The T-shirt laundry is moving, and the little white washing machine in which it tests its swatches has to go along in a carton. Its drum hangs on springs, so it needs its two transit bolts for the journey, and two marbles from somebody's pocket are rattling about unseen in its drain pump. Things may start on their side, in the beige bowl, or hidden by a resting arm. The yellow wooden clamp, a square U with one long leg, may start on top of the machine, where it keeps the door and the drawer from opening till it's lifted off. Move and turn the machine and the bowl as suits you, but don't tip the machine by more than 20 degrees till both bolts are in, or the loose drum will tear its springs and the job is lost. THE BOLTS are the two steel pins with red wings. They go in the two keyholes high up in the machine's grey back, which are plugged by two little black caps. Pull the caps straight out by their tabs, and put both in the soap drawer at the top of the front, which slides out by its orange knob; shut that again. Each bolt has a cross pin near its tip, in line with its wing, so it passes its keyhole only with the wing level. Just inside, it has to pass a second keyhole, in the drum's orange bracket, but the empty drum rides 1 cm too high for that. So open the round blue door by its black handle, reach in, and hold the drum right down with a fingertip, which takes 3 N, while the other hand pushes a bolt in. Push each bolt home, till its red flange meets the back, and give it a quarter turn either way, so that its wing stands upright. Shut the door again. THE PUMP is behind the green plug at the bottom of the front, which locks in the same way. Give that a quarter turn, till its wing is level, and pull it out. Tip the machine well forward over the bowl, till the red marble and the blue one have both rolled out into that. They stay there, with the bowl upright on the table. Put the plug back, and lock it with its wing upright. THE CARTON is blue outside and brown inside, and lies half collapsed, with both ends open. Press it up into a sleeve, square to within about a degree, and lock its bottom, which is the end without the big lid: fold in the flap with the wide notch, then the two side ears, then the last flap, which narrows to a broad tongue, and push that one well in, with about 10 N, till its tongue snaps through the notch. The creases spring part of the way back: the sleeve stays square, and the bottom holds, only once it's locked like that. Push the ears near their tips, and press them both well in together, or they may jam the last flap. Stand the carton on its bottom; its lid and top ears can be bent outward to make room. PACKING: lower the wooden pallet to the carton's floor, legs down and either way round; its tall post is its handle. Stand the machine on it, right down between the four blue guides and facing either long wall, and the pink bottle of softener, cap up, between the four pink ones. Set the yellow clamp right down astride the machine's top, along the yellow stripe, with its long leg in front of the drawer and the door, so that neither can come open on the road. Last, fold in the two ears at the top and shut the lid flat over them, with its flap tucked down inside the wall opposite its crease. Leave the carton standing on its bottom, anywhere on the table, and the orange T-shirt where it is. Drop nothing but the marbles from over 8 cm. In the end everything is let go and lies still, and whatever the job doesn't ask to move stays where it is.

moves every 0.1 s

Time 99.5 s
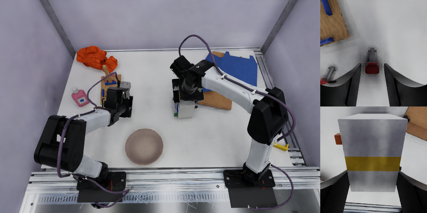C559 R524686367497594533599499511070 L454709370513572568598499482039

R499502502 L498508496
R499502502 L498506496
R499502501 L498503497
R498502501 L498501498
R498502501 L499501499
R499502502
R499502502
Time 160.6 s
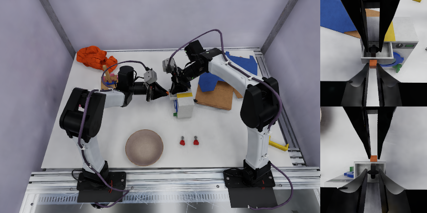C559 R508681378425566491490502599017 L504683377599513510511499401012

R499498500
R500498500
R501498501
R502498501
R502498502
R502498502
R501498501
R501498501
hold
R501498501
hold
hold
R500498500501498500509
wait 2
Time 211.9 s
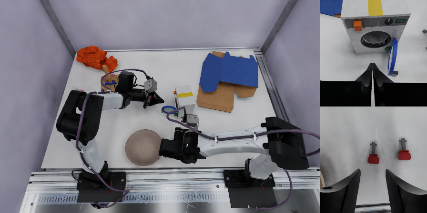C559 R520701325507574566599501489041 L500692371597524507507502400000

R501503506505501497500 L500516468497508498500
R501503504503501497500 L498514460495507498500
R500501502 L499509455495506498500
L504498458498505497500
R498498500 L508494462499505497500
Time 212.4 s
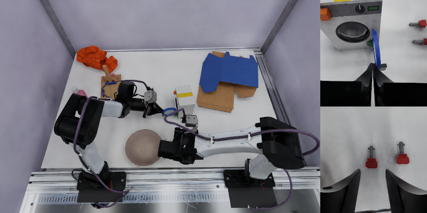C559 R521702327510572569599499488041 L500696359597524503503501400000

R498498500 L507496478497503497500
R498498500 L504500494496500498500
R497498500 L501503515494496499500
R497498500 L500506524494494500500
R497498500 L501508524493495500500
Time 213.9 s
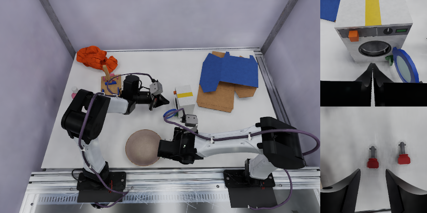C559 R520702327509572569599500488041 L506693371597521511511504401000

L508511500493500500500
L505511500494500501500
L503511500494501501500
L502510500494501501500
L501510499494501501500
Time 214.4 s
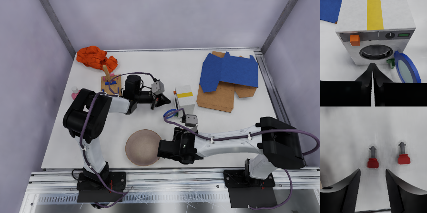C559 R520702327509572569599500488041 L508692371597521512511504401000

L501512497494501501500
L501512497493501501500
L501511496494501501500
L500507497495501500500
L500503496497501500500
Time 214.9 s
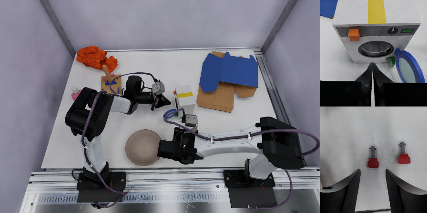C559 R520702327509572569599500488041 L508695371597522511512499401000

L500500497
L500500498
L501499498
L501499499
hold
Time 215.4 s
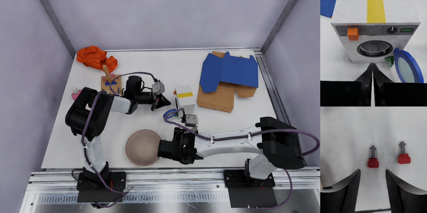C559 R520702327509572569599500488041 L508696371597523511511498401000

hold
hold
hold
R500504502501500507500 L508497505502496499500
R500509504502500514500 L516495510504492498500
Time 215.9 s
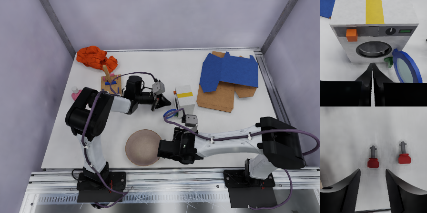C559 R520702327507572569599502488041 L509695371597522510511498401000

R498512506503501520492 L521498508504493499500
R494510507503501524492 L520503505503494500500
R491506507502501518494 L516504506502496500500
R494505504501500511500 L514502508502496500500
R492507504501499507500 L511499510503496500500
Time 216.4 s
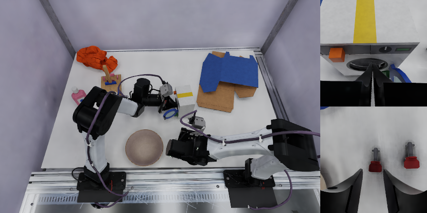C559 R520705328495571570597520487033 L517697369597522510511497401000

R493511505501499505500 L509497511503496500500
R500515504501499502500 L509499511504496499500
R505517503500500498500 L510501512505496499500
R507516501499500497500 L509507510505496499500
R507513500499500497500 L506510509504496499500
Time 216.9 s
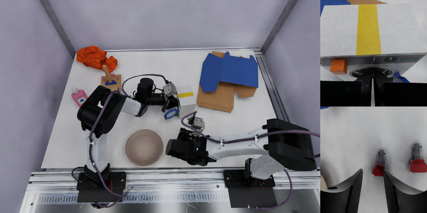C559 R518708329493570571596523487033 L521697371597520511511500401000

R506509500 L503510507503496500500
R507509500 L501512505501496501500
R507509500 L499513504500496502500
R507509500 L498515504499496502500
R506507500 L498518503498496503500
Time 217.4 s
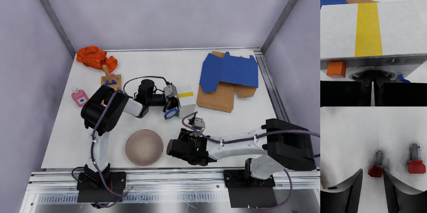C559 R520709329493571571597522487033 L522699372598518511511502401000

R503504500 L498519503497496503500
R501502500 L497518502497496503500
L497516502497496503500
L496515501497496504500
L496515501497496504500
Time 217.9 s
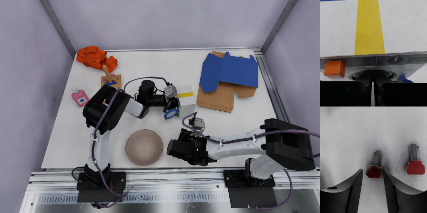C559 R520710329493571570597522487033 L522700372598518511511502401000

L496515501497496504500
L496515501497496504500
L496515501497496504500
L496515501497496504500
L496514500497497504500
L496514500497497503500
L495514500497497503500
L495514499496497503500
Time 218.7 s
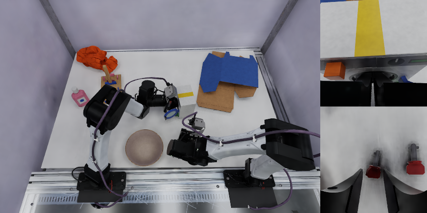C559 R520710329493571570597522487033 L522700372598517512511503401000

L495513499496497504500
L495513499496497504500
L495513499496497504500
L495513499496497504500
L495513499496497504500
R505496499500500497500 L495513499496497504500
R509491498499500495500 L495513499496497504500
R509487498499500495500 L495513499496497504500
R507482498499500495500 L495513499496497504500
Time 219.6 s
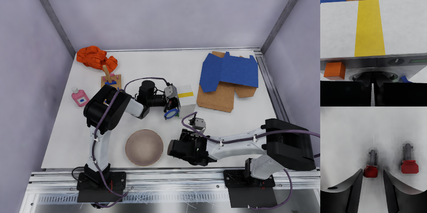C559 R523710328497572570598517487033 L523700372598517512511503401000

R501481499500502497500 L495513499496497504500
R495481501500504500500 L495513499496497504500
R494483501500505500500 L495513499496497504500
R496487501500505499500 L495513499496497504500
R498490500500505497500 L495513499496497504500
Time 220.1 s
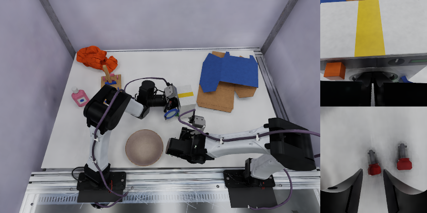C559 R523707328502573569598513484033 L523700372598517512511503401000

R498492500501505496500 L495513499496497504500
R498491501501506496500 L495513499496497504500
R498490501501506497500 L495513499496497504500
R498489501502506497500 L495513499496497504500
R498489501502505497500 L495513499496497504500
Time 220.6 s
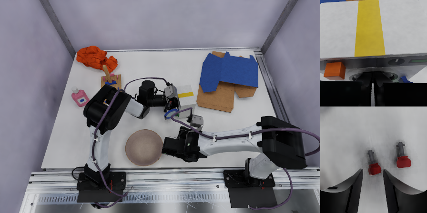C559 R523706328509574567597507479033 L523700372598517512511503401000

R498490501502505496500 L495513499496497504500
R498490501502505496500 L495513499496497504500
R498489501502505496500 L495513499496497504500
R498489501502505496500 L495513499496497504500
R498489500502504496500 L495513499496497504500
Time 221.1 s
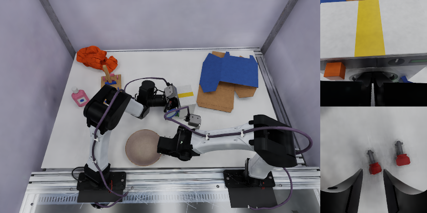C559 R522705329517574565596501474033 L523700372598517512511503401000

R498489500503504496500 L495513499496497504500
R496490501503503497500 L495513499496497504500
R493490502503503498500 L495513499496497504500
R493490502503502499500 L495513499496497504500
R494490502503502500468 L495513499496497504500
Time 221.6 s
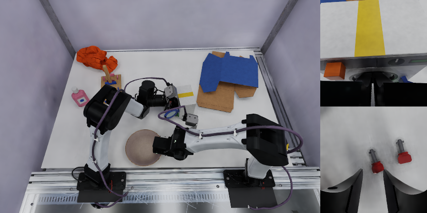C559 R521705329521574564596498471027 L523700372598517512511503401000

R496491502503501501468 L495513499496497504500
R497491502503501501480 L495513499496497504500
R497492502503501501500 L495513499496497504500
R497492502503501501500 L495513499496497504500
R497492502503501501500 L495513499496497504500
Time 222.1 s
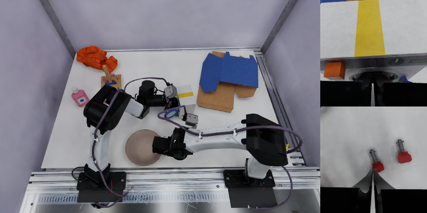C559 R521704329521574564595498470000 L523700372598517512511503401000

R497492501503500501500 L495513499496497504500
R498494501503500500500 L495513499496497504500
R499496501 L495513499496497504500
R500497502 L495513499496497504500
R500499502 L495513499496497504500
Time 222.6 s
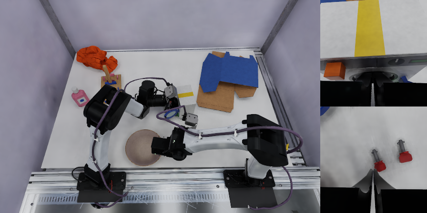C559 R520703329521572566595500470000 L523700372598517512511503401000

L495513499496497504500
L495513499496497504500
L495513499496497504500
L495513499496497504500
L495513499496497504500
L495513499496497504500
L495513499496497504500
L495513499496497504500
L495513499496497504500
L495513499496497504500
R497500500500495501500 L495513499496497504500
R494501501500491501500 L495513499496497504500
R495501501500488501500 L495513499496497504500
R498500501500488500500 L495513499496497504500
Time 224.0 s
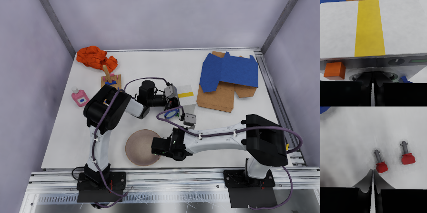C559 R519704329518572567597498475000 L523700372598517512511503401000

R499497501501488501500 L495513499496497504500
R498494501501488502500 L495513499496497504500
R499495501501488502500 L495513499496497504500
R499495501501488502500 L495513499496497503500
R499496501501488502500 L495513499496497504500
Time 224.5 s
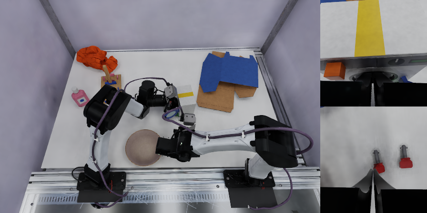C559 R520704329511572569599497487000 L523700372598517512511503401000

R498497501501488502500 L495513499496497504500
R498497500501488502500 L495513499496497504500
R498496500501488503500 L495513499496497504500
R498497500500489503500 L495513499496497504500
R498497500500489503500 L495513499496497504500
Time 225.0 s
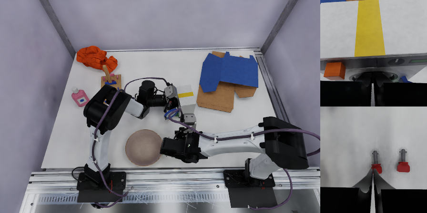C559 R521704329503571570600496499000 L523700372598517512511503401000

R499498499499491503500 L495513499496497504500
R502500498498492503500 L495513499496497504500
R502500497498495503500 L495513499496497504500
R500500497498497504500 L495513499496497504500
R497501497497498504500 L495513499496497504500
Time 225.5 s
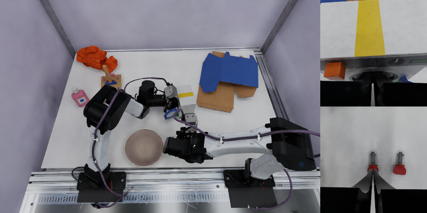C559 R522703329500570571600496505000 L523700372598517512511503401000

R497503497497498504500 L495513499496497504500
R496505497497498504500 L495513499496497504500
R496508497498498504500 L495513499496497504500
R496510496497498504500 L495513499496497504500
R498512496497498503500 L495513499496497504500
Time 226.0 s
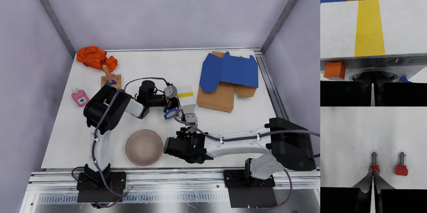C559 R522704329499570571600497505000 L523700372598517512511503401000

R498512496497498502500 L495513499496497504500
R498512496497498502500 L495513499496497504500
R497512496497498502500 L495513499496497504500
R497512496497498502500 L495513499496497504500
R497512496497498502500 L495513499496497504500
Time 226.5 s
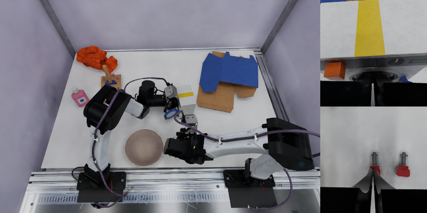C559 R522706329498570571600498505000 L523700372598517512511503401000

R497511496497498501500 L495513499496497504500
R498510496497498501500 L495513499496497504500
R498508496497498501500 L495513499496497504500
R500503495497498501500 L495513499496497504500
R502500495497498500500 L495513499496497504500
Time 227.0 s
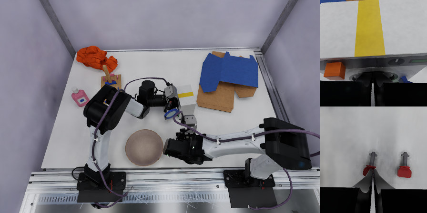C559 R522707329499570571600497505000 L523700372598517512511503401000

R505497494496498498514 L495513499496497504500
R508493494496498497506 L495513499496497504500
R503486491497498501539 L495513499496497504500
R497478489498498506531 L495513499496497504500
R493479491498498507527 L495513499496497504500
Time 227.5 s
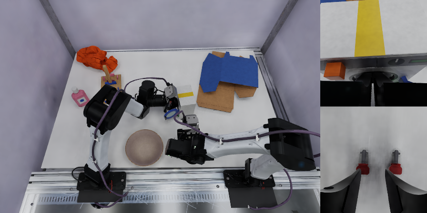C559 R525705328501571571600494505039 L523700372598517512511503401000

R492485493498499507500 L495513499496497504500
R493492495498500505500 L495513499496497504500
R495497495497500504500 L495513499496497504500
R494497495498499504500 L495513499496497504500
R493496495498499505500 L495513499496497504500
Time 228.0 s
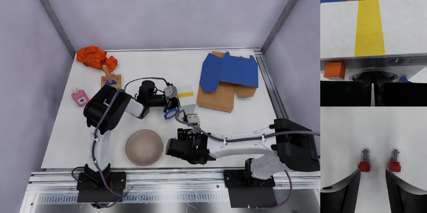C559 R525703328500571571600495505040 L523700372598517512511503401000

R493496495498499505500 L495513499496497504500
R494497496498500504500 L495513499496497504500
R495497498499500503500 L495513499496497504500
R497499499 L495513499496497504500
L495513499496497504500
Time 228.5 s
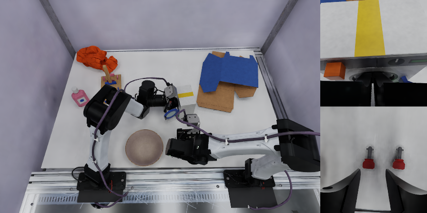C559 R523702327497572569600499506040 L523700372598517512511503401000

L495513499496497504500
L495513499496497504500
L495513499496497504500
R497504502500503501500 L495513499496497504500
R494507503500506502500 L495513499496497504500
R492509504500506501500 L495513499496497504500
R493511504500505498500 L495513499496497504500
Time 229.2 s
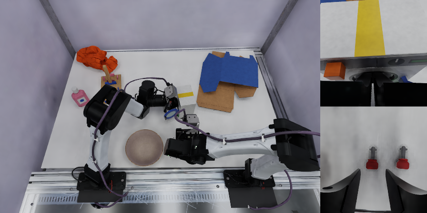C559 R521703327498572569600501502040 L523700372598517512511503401000

R497510504500504497500 L495513499496497504500
R500507503501502498500 L495513499496497504500
R498508505501502500500 L495513499496497504500
R495511506502501501500 L495513499496497504500
R495512507 L495513499496497504500
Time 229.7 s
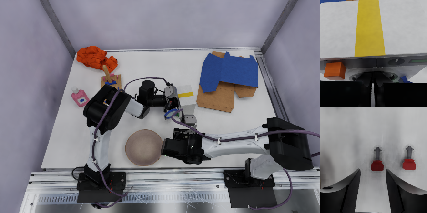C559 R519704327497572569600503500040 L523700372598517512511503401000

R499515506 L495513499496497504500
R504517506 L495512499496497503500
R507519505501501496500 L495513499496497504500
R509518504501500495500 L495513499496497504500
R512518504500500494500 L495513499496497504500
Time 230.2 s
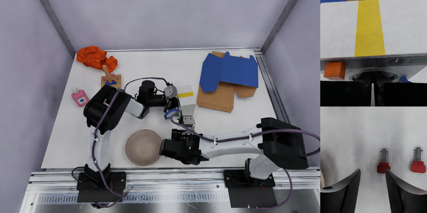C559 R516706328496572569600506500040 L523700372598517512511503401000

R514517504500500493500 L495513499496497504500
R516518504500501492500 L495513499496497504500
R515517503500500492500 L495513499496497504500
R514516503500500493500 L495513499496497504500
R513513503500500494500 L495513499496497504500
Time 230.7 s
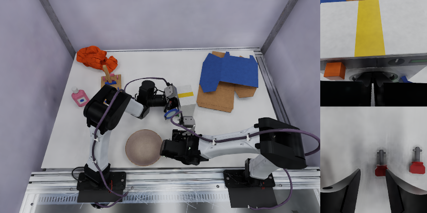C559 R517708328497572569600504500040 L523700372598517512511503401000

R512512503500500494500 L495513499496497504500
R511511503500500494500 L495513499496497504500
R512511503500500494500 L495513499496497504500
R511510502500500494500 L495513499496497504500
R509508501500500495500 L495513499496497504500
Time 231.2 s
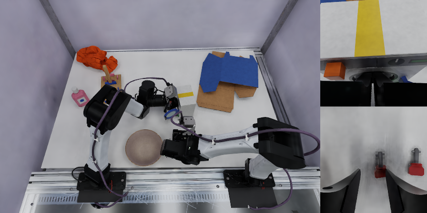C559 R518709328498572570600503500040 L523700372598517512511503401000

R509508501500500495500 L495513499496497504500
R508508500500500496500 L495513499496497504500
R508508499499500496500 L495513499496497504500
R508508498498500497500 L495513499496497504500
R507508497497500497500 L495513499496497504500
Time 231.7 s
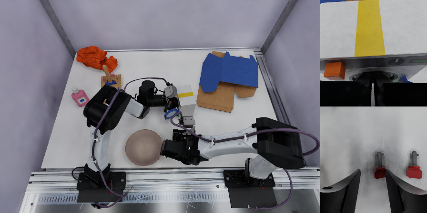C559 R519709329499570572600501501040 L523700372598517512511503401000

R506507496497501498500 L495513499496497504500
R505507496497501498500 L495513499496497504500
R505507496497501498500 L495513499496497504500
R504507495497500498500 L495513499496497504500
R502505494496500500500 L495513499496497504500
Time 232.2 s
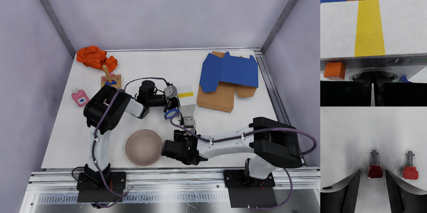C559 R521711330502570571600498500041 L523700372598517512511503401000

R497499496 L495513499496497504500
R497499496 L495513499496497504500
R497499496 L495513499496497504500
R497499496 L495513499496497504500
R498499496 L495513499496497504500
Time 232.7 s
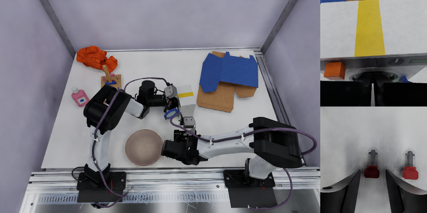C559 R521711330502570571600498500041 L523700372598517512511503401000

R497499496 L495513499496497504500
R497499496 L495513499496497504500
R497499496 L495513499496497504500
R497499496 L495513499496497504500
R497499496 L495513499496497504500
R497499496 L495513499496497504500
R496499497 L495513499496497504500
R496499496498500501494 L495513499496497504500
R496499496498500501494 L495513499496497504500
R496499497498500501495 L495513499496497504500
R496498497 L495513499496497504500
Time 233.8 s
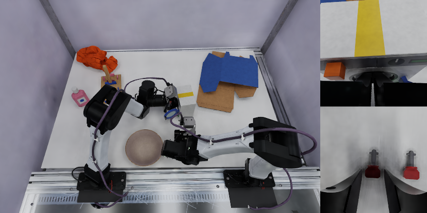C559 R521711329501571571600498500035 L523700372598517512511503401000

R496498497 L495513499496497504500
R496498498 L495513499496497504500
R496498499499500501495 L495513499496497504500
R497498501500500501495 L495513499496497504500
R497498501 L495513499496497504500
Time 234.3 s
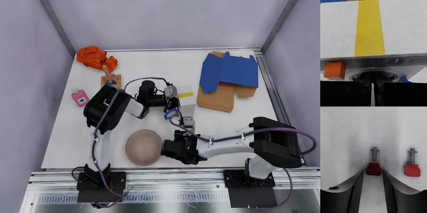C559 R520711328501573569600498500030 L523700372598517512511503401000

R498498502 L495513499496497504500
R498498502 L495513499496497504500
R498498502 L495513499496497504500
R499498502502500501495 L495513499496497504500
R499498502501500501495 L495513499496497504500
R500499502 L495513499496497504500
R500499502 L495513499496497504500
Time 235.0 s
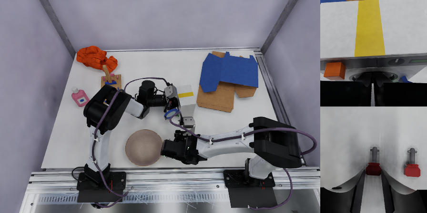C559 R520711328501573569600498500026 L523700372598517512511503401000

R499499501 L495513499496497504500
R499499501 L495513499496497504500
R499499501501500501475 L495513499496497504500
R499499501501500501475 L495513499496497504500
R500499501501500500478 L495513499496497504500
R501499501501500500478 L495513499496497504500
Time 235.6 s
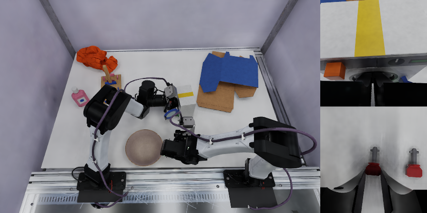C559 R520711329500573569600500500023 L523700372598517512511503401000

R502499501501500499478 L495513499496497504500
R502499501 L495513499496497504500
R502499501 L495513499496497504500
R502499501 L495513499496497504500
R502499501 L495513499496497504500
R502499501 L495513499496497504500
R502499501 L495513499496497503500
R502499501 L495513499496497504500
R502499501 L495513499496497504500
R502499501 L495513499496497504500
R502500501 L495513499496497504500
R502500501 L495513499496497504500
L495513499496497504500
L495513499496497504500
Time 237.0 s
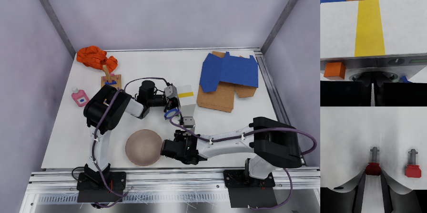C559 R520711329501572569600499500023 L523700372598517512511503401000

L495513499496497504500
L495513499496497504500
R500481500500499500490 L495513499496497504500
R500462500500497500490 L495513499496497504500
R500439504501492501490 L495513499496497504500
R496422507502488503490 L495513499496497504500
R499422513502481502490 L495513499496497504500
